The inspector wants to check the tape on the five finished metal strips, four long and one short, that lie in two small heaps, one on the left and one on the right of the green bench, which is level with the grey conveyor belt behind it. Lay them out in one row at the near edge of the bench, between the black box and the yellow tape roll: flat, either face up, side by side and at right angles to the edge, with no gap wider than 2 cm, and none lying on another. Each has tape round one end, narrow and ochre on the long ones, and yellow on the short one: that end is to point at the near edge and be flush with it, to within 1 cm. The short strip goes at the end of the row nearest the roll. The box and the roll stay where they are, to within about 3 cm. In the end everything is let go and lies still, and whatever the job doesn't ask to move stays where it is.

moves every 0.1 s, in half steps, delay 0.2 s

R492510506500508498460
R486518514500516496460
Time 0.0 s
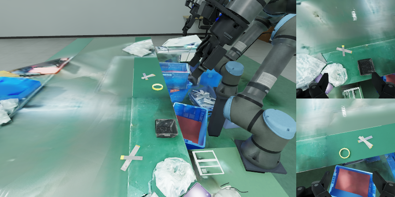C534 R558554530452588507514500599087 L532552363450586507514501599087

R469542533498536492460
R455560545496550490463
R440588562494570486477
R432600568491580484488
R426620576489588484500
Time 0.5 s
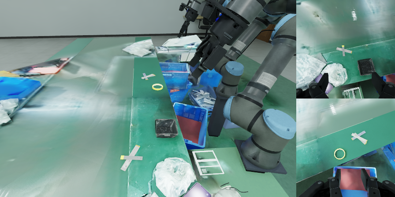C534 R551564538461591518542500591034 L532552363450586507514501599087

R424626576488588486500
R424636578486588488500
R422636577484590491500
R422640577480590493500
R420640575480590495500
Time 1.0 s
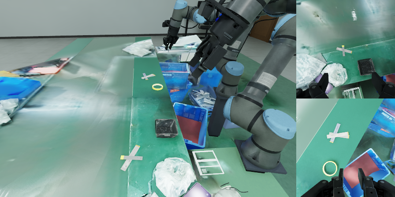C534 R534593555488596526590500543034 L532552363450586507514501599087

R422642577480590499500
R420642575480590501500
R422640575480588505500
R420636573480588505500
R428626568484580507500
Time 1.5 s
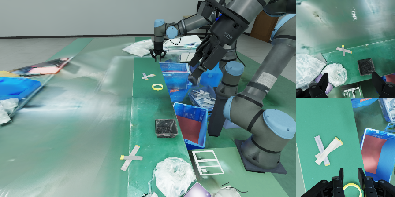C534 R516625572503599512597500474034 L532552363450586507514501599087

R434616564486574508500
R452596548490556508500
R461582537492544506500
R479556519496522504500
R488538510498510502500
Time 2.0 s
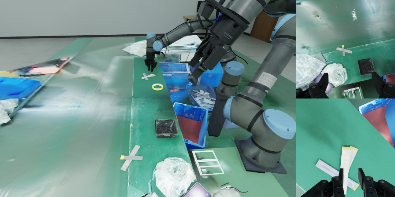C534 R503650584501600500571499429034 L532552363450586507514501599087

R498516502
R500510500
hold
hold
hold
